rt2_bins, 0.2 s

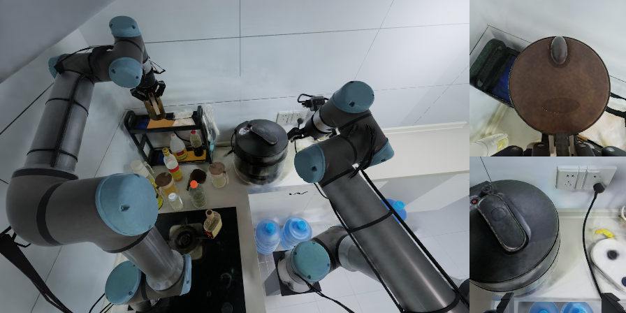R 377 -357 397, 45 0 -89, 0 -100 0, 87. L 616 235 458, 27 12 -95, 41 -91 0, 19. Camera -108 -59 911, 64 -4 -77, -9 -100 -3

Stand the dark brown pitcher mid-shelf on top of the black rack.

0 128 128 128 128 128 128 1 129 128 127 128 128 128 255
